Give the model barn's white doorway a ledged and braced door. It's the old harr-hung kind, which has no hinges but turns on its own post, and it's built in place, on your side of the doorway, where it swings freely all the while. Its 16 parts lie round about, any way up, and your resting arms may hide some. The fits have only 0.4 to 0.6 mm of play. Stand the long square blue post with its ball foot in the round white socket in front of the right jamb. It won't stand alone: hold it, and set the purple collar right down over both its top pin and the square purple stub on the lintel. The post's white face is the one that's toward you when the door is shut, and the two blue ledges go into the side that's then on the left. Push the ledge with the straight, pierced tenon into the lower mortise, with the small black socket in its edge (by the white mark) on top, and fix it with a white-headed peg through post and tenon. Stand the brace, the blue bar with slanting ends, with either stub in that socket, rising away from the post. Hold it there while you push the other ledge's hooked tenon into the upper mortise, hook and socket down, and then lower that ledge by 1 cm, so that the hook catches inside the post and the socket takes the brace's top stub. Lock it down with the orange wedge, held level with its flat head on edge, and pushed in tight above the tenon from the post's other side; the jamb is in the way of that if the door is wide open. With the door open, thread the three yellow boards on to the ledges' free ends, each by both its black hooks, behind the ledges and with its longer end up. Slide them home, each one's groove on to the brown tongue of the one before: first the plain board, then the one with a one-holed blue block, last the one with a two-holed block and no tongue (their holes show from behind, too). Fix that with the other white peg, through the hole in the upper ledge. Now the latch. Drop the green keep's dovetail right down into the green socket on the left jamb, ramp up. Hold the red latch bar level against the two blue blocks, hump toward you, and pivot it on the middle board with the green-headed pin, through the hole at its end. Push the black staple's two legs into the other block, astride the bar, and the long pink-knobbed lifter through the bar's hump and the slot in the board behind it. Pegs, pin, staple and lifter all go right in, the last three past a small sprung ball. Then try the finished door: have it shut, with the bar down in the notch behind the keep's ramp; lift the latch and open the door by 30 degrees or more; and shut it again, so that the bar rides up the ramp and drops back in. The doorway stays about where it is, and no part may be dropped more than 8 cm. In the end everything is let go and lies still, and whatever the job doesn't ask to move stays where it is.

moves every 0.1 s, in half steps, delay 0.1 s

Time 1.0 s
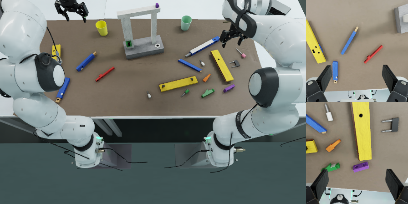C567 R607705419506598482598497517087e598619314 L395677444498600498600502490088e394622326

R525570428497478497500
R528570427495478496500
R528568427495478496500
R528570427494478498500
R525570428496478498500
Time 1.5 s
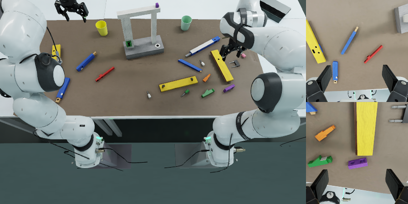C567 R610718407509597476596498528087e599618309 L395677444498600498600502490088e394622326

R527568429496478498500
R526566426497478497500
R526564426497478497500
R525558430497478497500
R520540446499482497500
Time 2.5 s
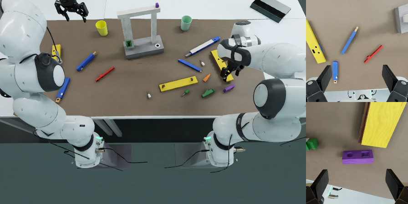C567 R615738389514594469591500542087e599618304 L395677444498600498600502490088e394622326

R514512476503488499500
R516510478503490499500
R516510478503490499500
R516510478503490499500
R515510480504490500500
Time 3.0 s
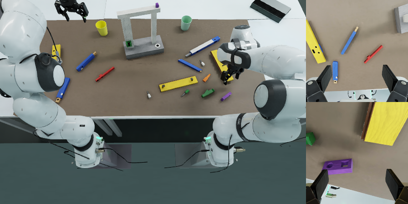C567 R616741385515593468589501545087e600618303 L395677444498600498600502490088e394622326

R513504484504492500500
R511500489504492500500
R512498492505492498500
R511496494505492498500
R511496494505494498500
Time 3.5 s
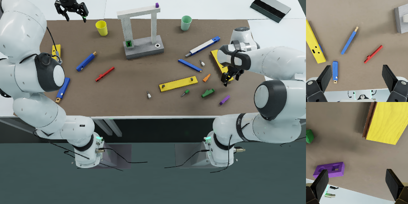C567 R617742384516593468588501547087e600619302 L395677444498600498600502490088e394622326

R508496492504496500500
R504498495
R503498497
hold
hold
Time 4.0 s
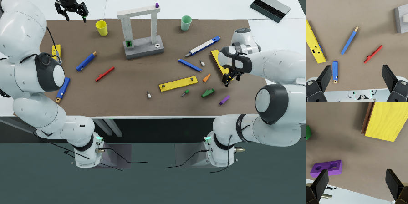C567 R618741383517594470588500548087e600619299 L395677444498600498600502490088e394622326

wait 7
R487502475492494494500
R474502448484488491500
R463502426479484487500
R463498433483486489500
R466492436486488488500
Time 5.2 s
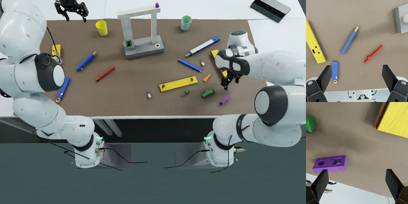C567 R614743376522591464584501554087e599619298 L395677444498600498600502490088e394622326

R473488441488490486500
R476484442490492487500
R478486450494494489500
R480486455496496490500
R484486461496498490500
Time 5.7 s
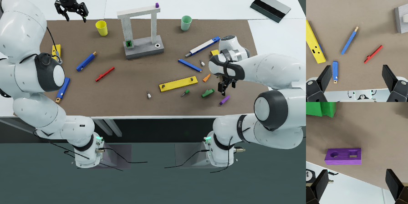C567 R611743369528587459580503560087e598619296 L395677444498600498600502490088e394622326

R485486463498500490500
R486486466498500490500
R486488466498500490500
R486488466498500490500
R487488473499500491500
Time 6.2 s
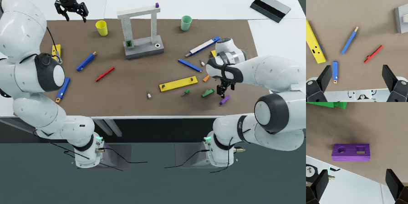C567 R609743365531585457579503562087e598619295 L395677444498600498600502490088e394622326

R490486478501502492500
R492486482502502494500
R494486484502502494500
R494486484502502494500
R494488484502502494500
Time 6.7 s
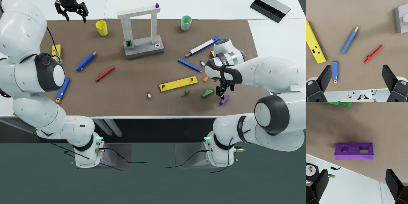C567 R609743364532584457578502562087e598619294 L395677444498600498600502490088e394622326

R495488487
R496492490
R498496495
hold
hold
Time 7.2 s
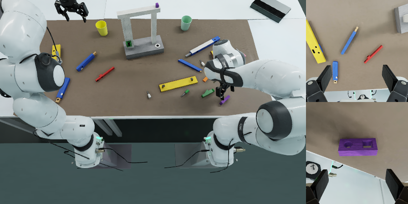C567 R608741362534584458579500562087e599620291 L395677444498600498600502490088e394622326

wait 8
R501524503
R501542503
R501554503
R503558503498502499500
R503552503
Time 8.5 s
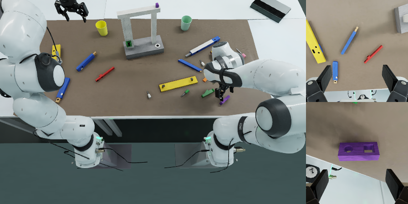C567 R608746361534584457579500562087e598619294 L395677444498600498600502490088e394622326

R502542505
R504534506
R504530506
R504526506
R505526504
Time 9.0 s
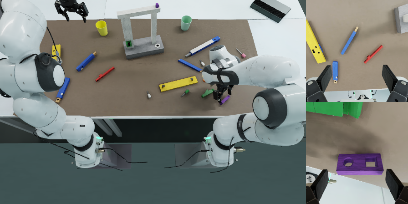C567 R607752361534583456579500562087e597619300 L395677444498600498600502490088e394622326

R505526504
R507522505
R507516505
R507512505
R507510505
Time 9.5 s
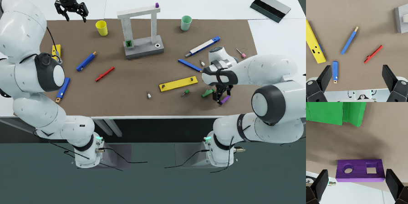C567 R607754361534583456579500562087e597618302 L395677444498600498600502490088e394622326

R507508505
R507508505
R505508504
R504506502
hold
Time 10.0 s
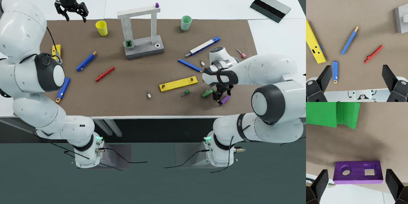C567 R608755362534584457579500561087e597618303 L395677444498600498600502490088e394622326

hold
hold
hold
hold
R500498500500500500460
R500498500500500500460
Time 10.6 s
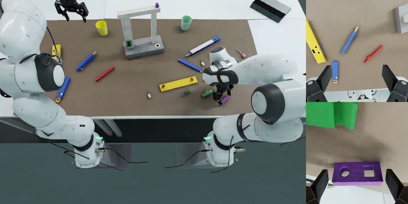C567 R608755362533584457579500561085e597618303 L395677444498600498600502490088e394622326

R500498500500500500460
R500498500500500500460
R500498500500500500460
R500498500500500500460
hold
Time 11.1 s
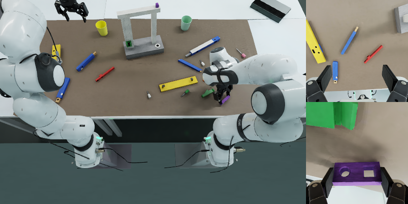C567 R608755362533584457579500561071e597619302 L395677444498600498600502490088e394622326

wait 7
R500470500
R500442500
R497414501
R490396502
R461404510
R430420512501496507490
R405438515501496509490
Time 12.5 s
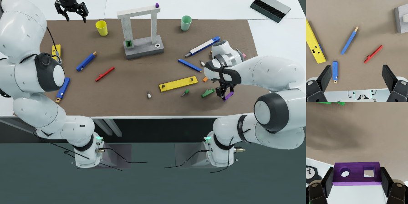C567 R608741364535583457580497560071e598619295 L395677444498600498600502490088e394622326

R392450516497498507490
R388458519496500505490
R386462520496502505490
R410476513494504504490
R408482514492504503490
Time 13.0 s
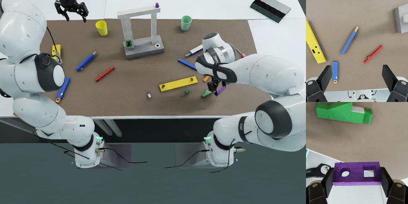C567 R592733368536585461578496563071e597619295 L395677444498600498600502490088e394622326

R402486516491504505490
R390484519491504505490
R407488516490504504490
R402490516490504502490
R398494516490504502490
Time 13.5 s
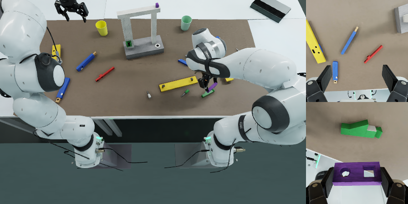C567 R580731373536585461578496563071e595619301 L395677444498600498600502490088e394622326

R386494518490506502490
R404494512490504504490
R401498513490504504490
R397500514491504505490
R385500515492506503490
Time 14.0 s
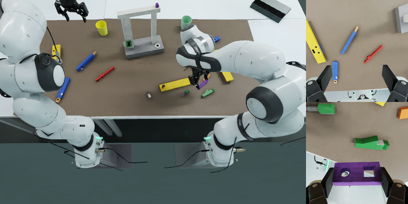C567 R566731377535585461578496563071e591619310 L395677444498600498600502490088e394622326

R404500508490504502490
R401500509490504502490
R396502511490504504490
R385500515490504504490
R403498510490504504490
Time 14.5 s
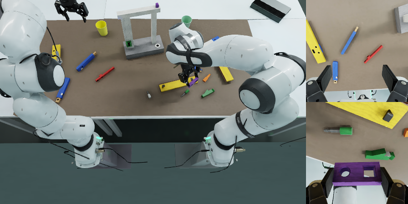C567 R554731381536585461578496563071e587620318 L395677444498600498600502490088e394622326

R400500511490504504490
R396500511490506504490
R384500513490506504490
R403498505490504502490
R400502506490504502490
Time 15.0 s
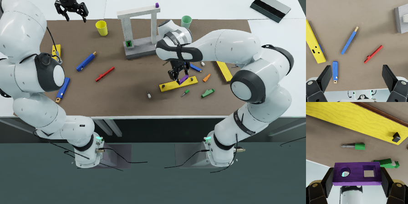C567 R538732386535585461578496563071e582623329 L395677444498600498600502490088e394622326

R397504509490504502490
R388504514490504502490
R406502507490504502490
R405508510488504502490
R402512511488502502490
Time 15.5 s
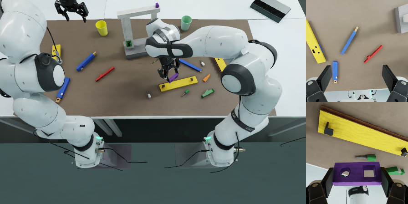C567 R524733390535585461578497562071e576628338 L395677444498600498600502490088e394622326

R392514516490502502490
R409510510491502501490
R408516512491502501490
R408522514491502501490
R399526519494500500490
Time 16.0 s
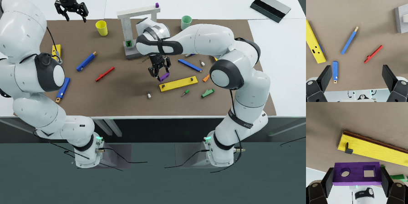C567 R510737393533585459579499561071e569636347 L395677444498600498600502490088e394622326

R417520513
R416526515
R413530516
R410532519
R422526515
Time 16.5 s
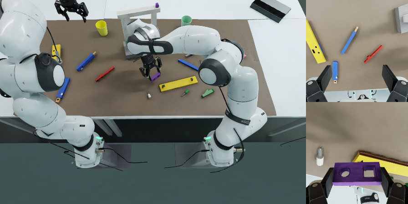C567 R497742397533585458579499561071e561645354 L395677444498600498600502490088e394622326

R444534509
R465538505
R480538500
R485524500
R485522500
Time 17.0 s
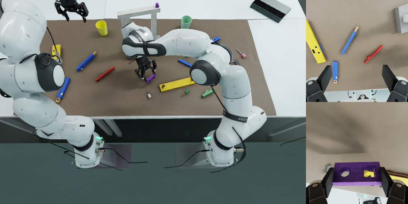C567 R492750398534583456579499561071e556653358 L395677444498600498600502490088e394622326

R480520500
R480520500
R481522499
R481520499
R484520498
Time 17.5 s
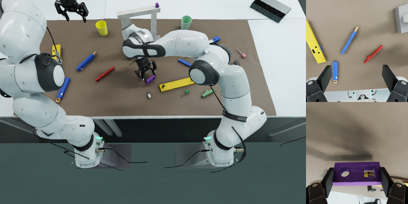C567 R492753398534583456579500561071e556655359 L395677444498600498600502490088e394622326

R484522498
R484520498
R484514496
R484510496
R484506496
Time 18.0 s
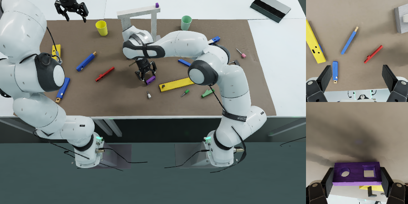C567 R492755398534583456579500561071e555656359 L395677444498600498600502490088e394622326

R484504496
R484504496
R484504496
R486504496
R491504501
R495504502
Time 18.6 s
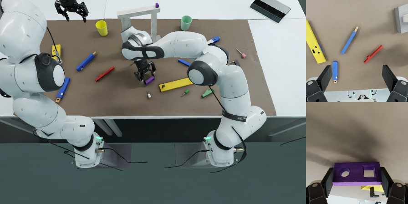C567 R490755397534584457579499562071e554656359 L395677444498600498600502490088e394622326

R498504504
R498504504
R499504502
R499504502
R499504502
R499504502
R500504500
R500504500
R500504500
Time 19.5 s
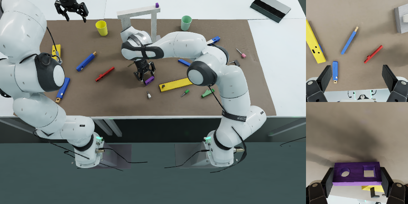C567 R490755398534584457579500562071e554656359 L395677444498600498600502490088e394622326

R500504500
hold
R500502500
R500502500500500500514
R500502500500500500512
R500502500500500500512
R501500498500500500506
R503492499
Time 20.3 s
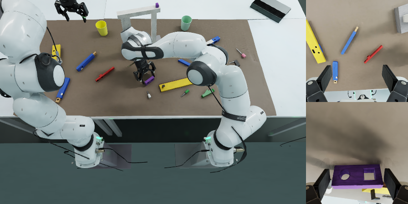C567 R490757398534584457579500561083e554657360 L395677444498600498600502490088e394622326

R503486499
R503484499
R503486497
R505488493
R507490494
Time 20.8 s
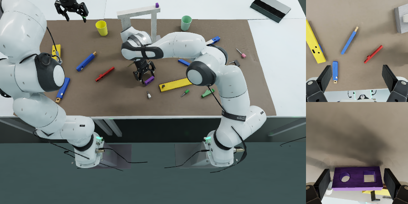C567 R489757399533584457579500561083e554657360 L395677444498600498600502490088e394622326

R508490492
R508494492
R508496492
R507500494
R507502494
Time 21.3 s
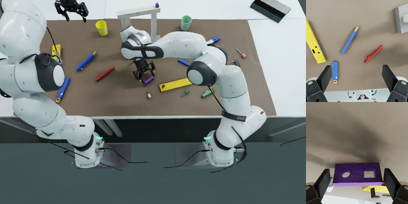C567 R490755398534584457579500562083e554657359 L395677444498600498600502490088e394622326

R506502496
hold
hold
hold
R498502504
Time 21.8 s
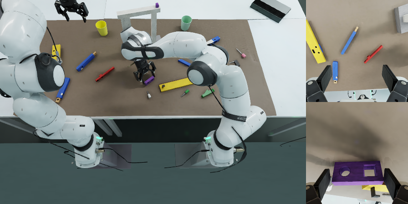C567 R490755397535583457579499562083e554656359 L395677444498600498600502490088e394622326

R498502504
R498502504
R498502504
R498502504
R498502504
R498472504
R498442504
R499414502
R498394499
R497416497
